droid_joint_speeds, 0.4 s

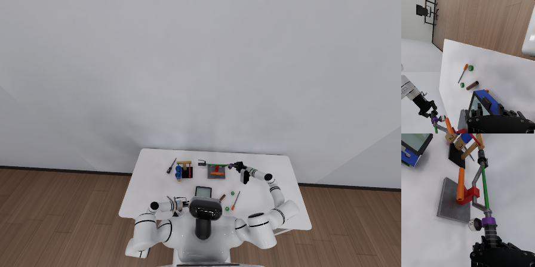R joints 19 83 -108 -58 112 38 -135, 488 -279 140, 64 46 -62, 71 -3 71, 23. L joints 12 -117 104 85 -80 -65 187, 221 29 89, 23 -82 -53, -14 51 -85, 36. Camera -102 11 1281, 63 -1 -78, -1 -100 0

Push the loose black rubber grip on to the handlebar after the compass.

[0.00, 0.00, -0.05, -0.08, -0.06, -0.07, 0.10, 1.00, 0.00, 0.00, 0.00, 0.00, 0.00, 0.00, 0.00, 0.40]
